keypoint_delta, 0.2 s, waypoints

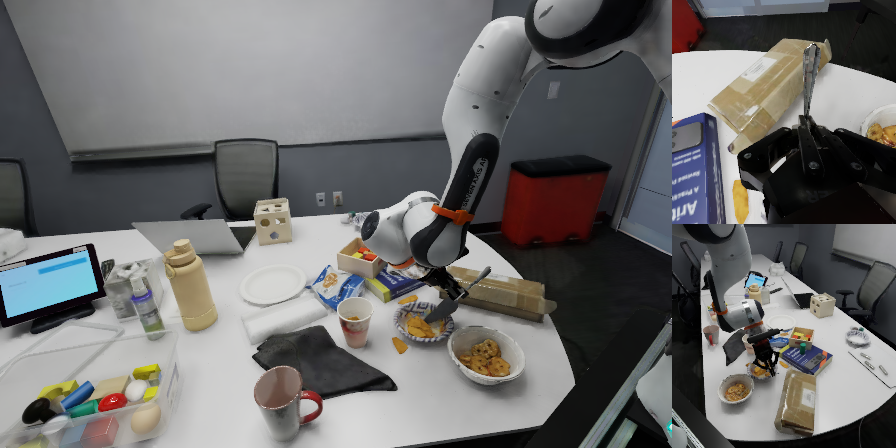R 288 539 692, 70 69 18, 16 9 -98, 7. Camera 630, -3 42 91, 100 7 0

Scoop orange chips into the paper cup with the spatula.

R507496495494508492492507505
